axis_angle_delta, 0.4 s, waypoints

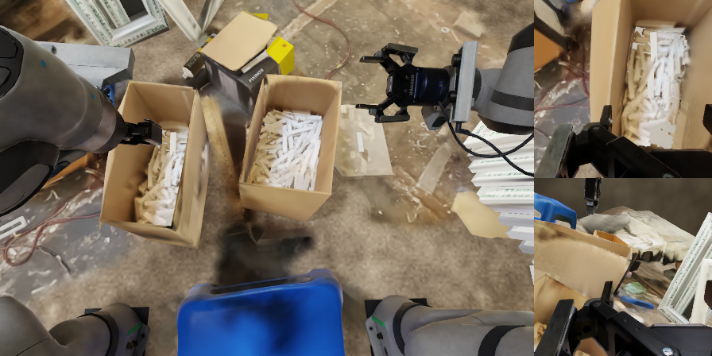R 491 -214 399, 7 100 3, 90 -8 42, 88. L 373 231 402, 29 12 -95, 2 -99 -12, 87. Camera 127 -17 907, 31 -2 -95, -3 -100 1

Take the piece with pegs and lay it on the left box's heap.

right position: 0.0 0.0 0.0; rotation: 0.12 -0.58 -0.81 0.3; gripper: 8.8
left position: 0.2 -0.1 0.1; rotation: -0.81 0.27 -0.53 0.2; gripper: 8.8
